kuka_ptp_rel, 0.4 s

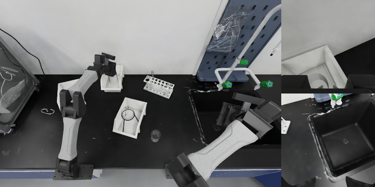R joints -60 59 72 -66 -27 -30, 160 -457 247, 66 -25 -71, -35 -94 0, 62. L joints -12 140 129 -23 13 9, 630 132 128, 75 -39 -54, -46 -89 0, 21. Camera -112 -64 812, 62 0 -78, -1 -100 0

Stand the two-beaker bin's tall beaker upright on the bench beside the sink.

R: GRIP(62.0)
L: PTP_REL {A1 -0.20, A2 2.03, A3 0.16, A4 2.05, A5 -0.16, A6 -0.11}
L: GRIP(21.5)
